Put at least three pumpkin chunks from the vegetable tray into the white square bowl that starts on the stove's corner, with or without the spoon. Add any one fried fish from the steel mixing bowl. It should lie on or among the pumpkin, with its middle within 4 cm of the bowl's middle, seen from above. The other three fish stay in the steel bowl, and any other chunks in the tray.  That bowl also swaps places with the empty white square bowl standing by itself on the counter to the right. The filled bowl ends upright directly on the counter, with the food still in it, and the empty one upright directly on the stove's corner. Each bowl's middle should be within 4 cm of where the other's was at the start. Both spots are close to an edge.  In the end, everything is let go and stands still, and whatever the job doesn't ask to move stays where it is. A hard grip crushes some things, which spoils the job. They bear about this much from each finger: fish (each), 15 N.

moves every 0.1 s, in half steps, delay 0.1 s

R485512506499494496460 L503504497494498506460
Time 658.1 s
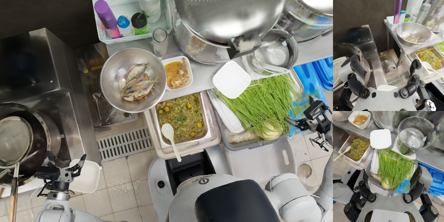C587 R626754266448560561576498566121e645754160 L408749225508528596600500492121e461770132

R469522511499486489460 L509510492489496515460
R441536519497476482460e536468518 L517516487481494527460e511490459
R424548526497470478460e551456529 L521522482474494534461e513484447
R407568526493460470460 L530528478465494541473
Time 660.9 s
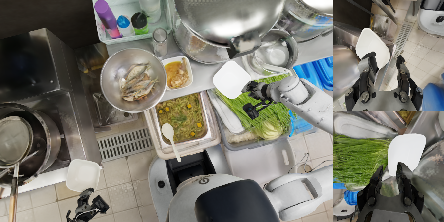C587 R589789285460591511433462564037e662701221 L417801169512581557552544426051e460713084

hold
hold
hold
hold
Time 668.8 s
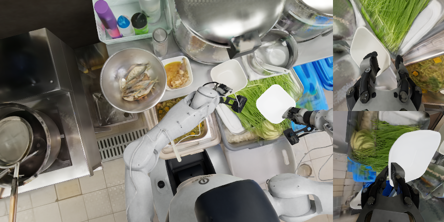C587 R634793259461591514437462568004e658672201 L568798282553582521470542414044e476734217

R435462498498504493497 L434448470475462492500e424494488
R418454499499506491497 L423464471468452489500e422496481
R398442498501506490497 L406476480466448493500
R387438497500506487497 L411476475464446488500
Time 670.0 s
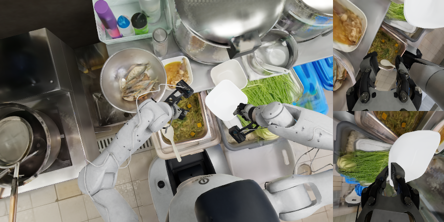C587 R572778262468594513430467564004e653679223 L518778264547586517571474435044e436737197

R386540435496472507497 L445492476477466494500e453466470
R392536431498472508497 L452496484484476499500
R405532435498474506497e419516574 L481498487490488499500
R418528442496478505497e427522562 L494502494
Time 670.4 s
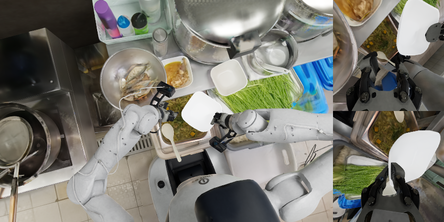C587 R549784251460591506422463550004e638679241 L507776260547587515583463457044e429733191

R437520462496484505497 L504502495e489474503
R452518480499488504497 L504502495e486468504
R475510492499494502497 L496502499
R493504496 L499504497
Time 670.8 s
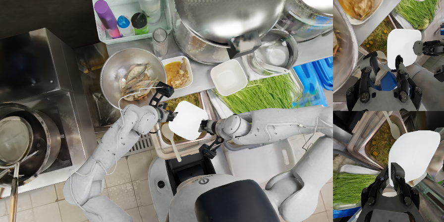C587 R537788245457590501419460543004e627682249 L507776260547587515583463458044e427730191

L501502496
hold
hold
hold
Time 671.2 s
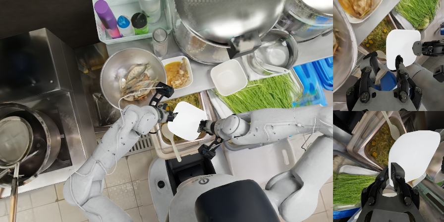C587 R536788245456590500419460542004e626682250 L507777260547587514583462459044e427730191

hold
hold
hold
L505518497502500501487
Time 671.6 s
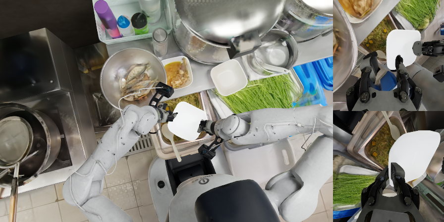C587 R536788245457590500418461542004e626682250 L507777260547587514583462459044e427730191

L510538495502500501487
L514550490499502502491
L516548490
L518542491
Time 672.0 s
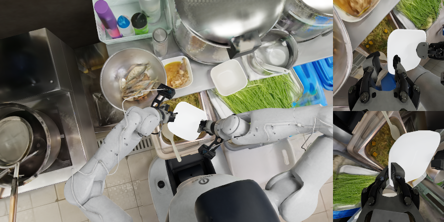C587 R536788244457590500418461542004e626682250 L509783259546588515583464458032e428732190

L516542490
L511526493
L504512495
hold
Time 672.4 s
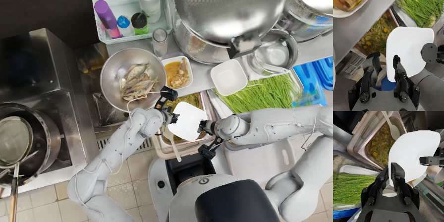C587 R536788244457590500418461542004e626682250 L511789258546588515583464458031e429734190

hold
L500502500501500498469
L500502500501500498470
L500500500500500500482
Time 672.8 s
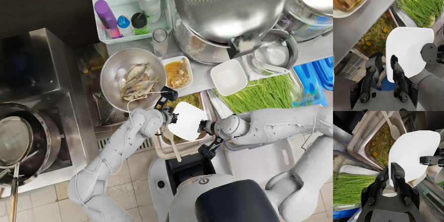C587 R536788244457590500418461542004e626682250 L511789258547587515583463458012e429734190

hold
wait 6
R500500500500500500533
R500500500500500500533
R500500500500500500525
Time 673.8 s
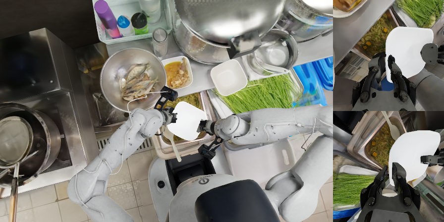C587 R536788245457590500418461542020e626682250 L511790258546588515583464458004e429735190

R500500500500500500508
R509478497
R518454495
R520472504494522500500 L477504499500490500497
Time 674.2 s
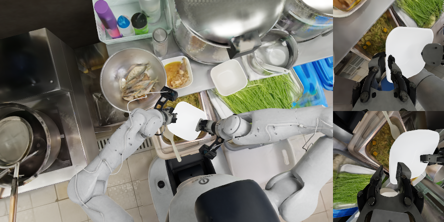C587 R537786244457590500418461542036e628682249 L511790258546587515583463458004e428735189

R520502515487542500500 L453508495500480500497
R526536511481554500500 L422510474500466500497
R528554503479560499500 L407510455500456500497
R530566493478562497500 L402510426500452500497
